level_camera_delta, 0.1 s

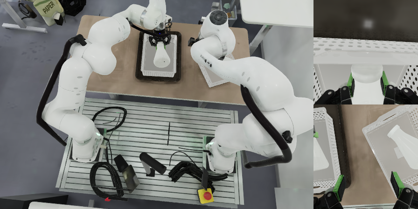R 259 924 702, 3 95 31, 100 0 -9, 81. L 46 1102 832, 9 98 -17, 99 -8 7, 47. Camera 1137, 2 93 36, 100 -2 0

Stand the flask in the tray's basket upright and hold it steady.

R500500500500500500501 L500490500500500500460
